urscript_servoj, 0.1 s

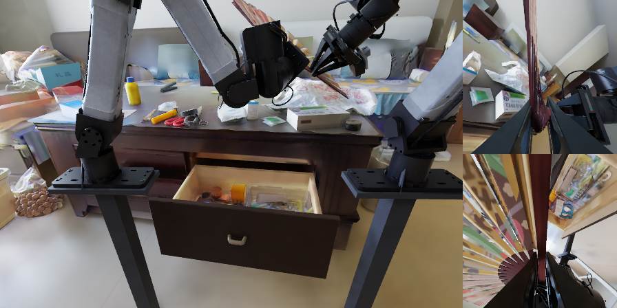R joints 9 65 56 -54 -34 88, 239 -176 716, 29 61 -74, -86 -17 -48, 15. L joints -80 111 51 71 -59 -39, 219 -105 739, 93 -35 10, -31 -60 74, 21. Camera -408 1 801, 89 7 -45, 6 -100 -3
servoj([0.1609, 1.1361, 0.9837, -0.9404, -0.5924, 1.5422]) # right
rq_move(217) # right
servoj([-1.3916, 1.9407, 0.8873, 1.2413, -1.0220, -0.6721]) # left
rq_move(200) # left

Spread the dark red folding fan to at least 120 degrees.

servoj([0.1575, 1.0995, 0.9559, -0.9670, -0.5992, 1.6769]) # right
rq_move(233) # right
servoj([-1.3911, 1.9379, 0.8848, 1.2538, -1.0099, -0.6769]) # left
rq_move(230) # left
